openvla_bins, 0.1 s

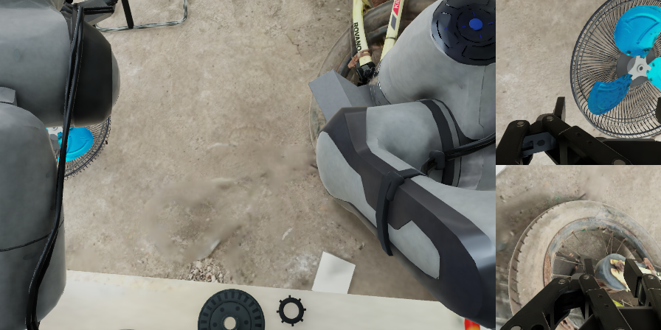R 198 -75 676, 4 12 99, -42 -90 12, 36. L -414 -248 975, -10 52 85, -69 58 -44, 88. Camera 989, -6 -40 -92

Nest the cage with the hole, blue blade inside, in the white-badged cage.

128 128 128 128 128 128 103 128 128 127 128 129 128 255
